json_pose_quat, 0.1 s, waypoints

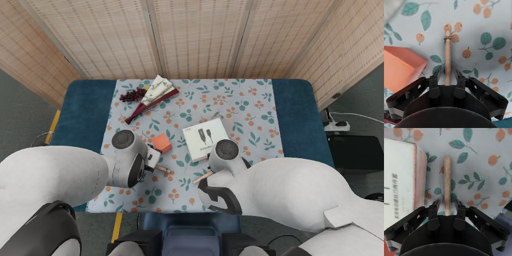R 366 -105 26, 0 0 -100, -87 -49 0, 44. L 393 211 27, 0 0 -100, -94 34 0, 44. Camera 207 -11 879, 40 2 -92, 3 -100 -1
{"right": {"position": [0.366, -0.105, 0.026], "rotation": [0.001, 0.863, -0.504, -0.001], "gripper": 0.044}, "left": {"position": [0.393, 0.211, 0.027], "rotation": [0.000, -0.575, 0.818, -0.001], "gripper": 0.044}}

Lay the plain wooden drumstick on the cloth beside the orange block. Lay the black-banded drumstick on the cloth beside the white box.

{"right": {"position": [0.367, -0.104, 0.019], "rotation": [0.000, 0.864, -0.504, 0.000], "gripper": 0.001}, "left": {"position": [0.393, 0.208, 0.021], "rotation": [0.001, -0.577, 0.817, -0.002], "gripper": 0.000}}
